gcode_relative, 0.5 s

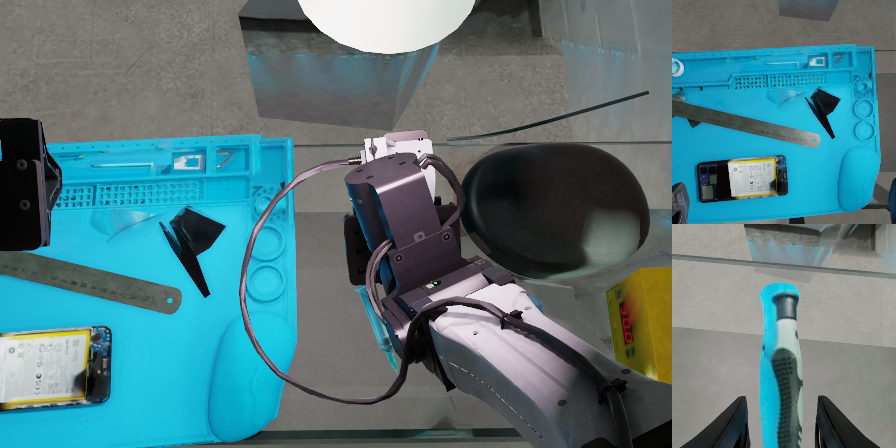R 355 -59 23, 62 6 -78, 11 -99 1, 35. L 277 221 302, 45 -1 -89, 0 -100 2, 98. Camera 101 -1 700, 34 0 -94, -1 -100 0

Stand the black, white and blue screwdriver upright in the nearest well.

T1 G91 G1 X0.9 Y0.0 Z-7.7 A0.1 B-0.2 C0.0 S34.3
